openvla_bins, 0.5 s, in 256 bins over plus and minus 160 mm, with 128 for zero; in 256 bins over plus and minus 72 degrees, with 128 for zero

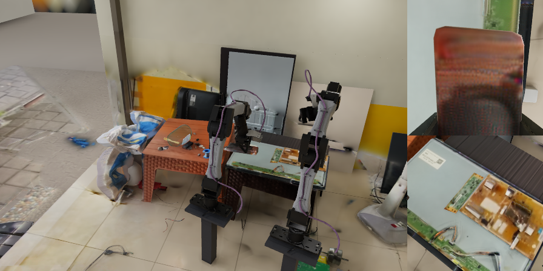R 488 -80 1543, -16 22 96, 98 -11 19, 89. L 225 66 1762, 25 87 43, -35 49 -80, 43. Camera 1039, 0 -87 -49

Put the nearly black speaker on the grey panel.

128 128 128 128 128 128 255 152 162 160 126 130 131 0
